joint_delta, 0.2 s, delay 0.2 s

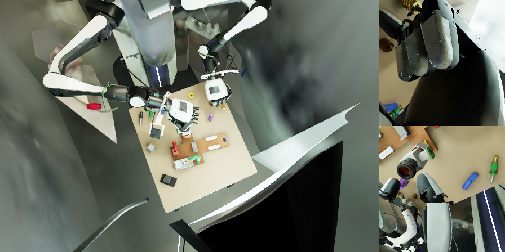R joints -6 -58 40 -32 -12 -57, 398 -15 164, -18 29 -94, -53 -84 -16, 24, tips 43 98 65, 46 48 71, 22 75 5, 35 74 -9, 46 75 -28. L joints 61 -57 25 118 69 -47, 289 204 5, -7 -23 -97, 97 -23 -2, 27, tips 39 -100 72, 39 -47 74, 22 -73 14, 36 -74 -2, 51 -73 -16. Camera 766 -135 1452, -26 10 -96, 37 93 0

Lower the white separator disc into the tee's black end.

R349610468481802366507t500500500i500501500 L500500501499500500505t500500500i500500500
